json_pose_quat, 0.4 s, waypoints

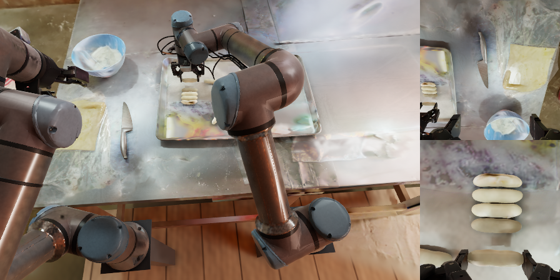R 682 60 41, 0 -1 -100, 7 100 -1, 71. L 373 371 405, 46 2 -89, 1 100 3, 87. Camera -108 19 927, 47 -3 -88, -8 -100 -1
{"right": {"position": [0.682, 0.060, 0.041], "rotation": [0.002, -0.036, -0.999, 0.003], "gripper": 0.071}, "left": {"position": [0.373, 0.371, 0.405], "rotation": [0.234, 0.010, 0.972, 0.013], "gripper": 0.087}}

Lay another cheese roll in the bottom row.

{"right": {"position": [0.668, 0.061, 0.021], "rotation": [-0.001, -0.033, -0.999, 0.005], "gripper": 0.033}}
